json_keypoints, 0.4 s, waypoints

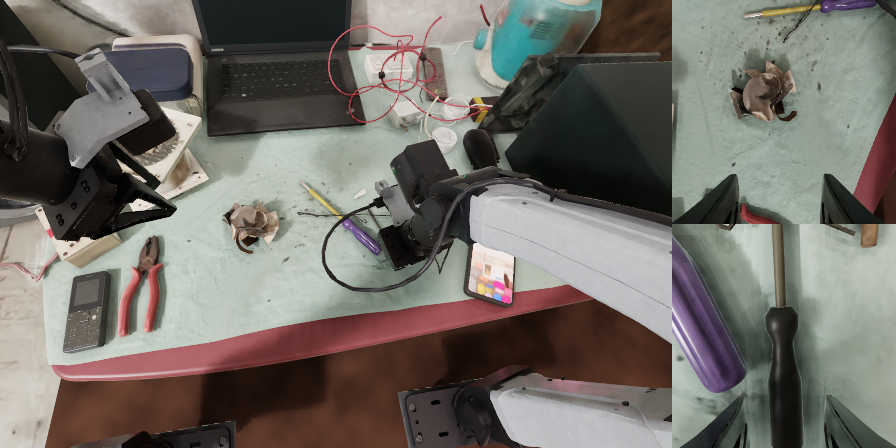R 262 -169 27, 17 4 -99, 26 -97 0, 38. L 281 160 235, 25 -46 -85, -87 -50 1, 41. Camera 73 5 533, 45 -12 -89, -14 -99 6
{"right": {"points": [241.6, -173.6, 145.2, 254.2, -140.5, 26.9, 269.2, -196.7, 27.1]}, "left": {"points": [251.0, 215.1, 337.4, 254.9, 144.5, 235.8, 307.5, 174.7, 234.9]}}

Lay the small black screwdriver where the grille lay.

{"right": {"points": [236.0, -174.9, 120.7, 248.3, -161.3, 1.7, 253.9, -180.5, 1.8]}, "left": {"points": [251.0, 215.1, 337.4, 255.1, 144.6, 235.8, 307.4, 174.7, 234.9]}}
